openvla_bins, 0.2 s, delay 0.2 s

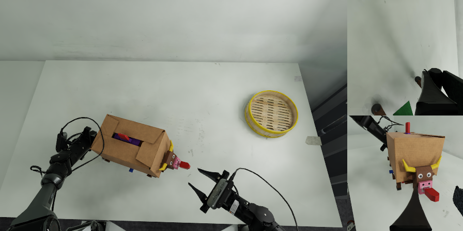R 77 209 711, -77 -41 49, 59 -76 29, 51. L -340 84 901, 12 -35 93, 35 -86 -37, 22. Camera 943, -2 -43 -91

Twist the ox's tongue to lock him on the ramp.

132 125 143 131 130 115 128 128 128 128 128 128 128 0
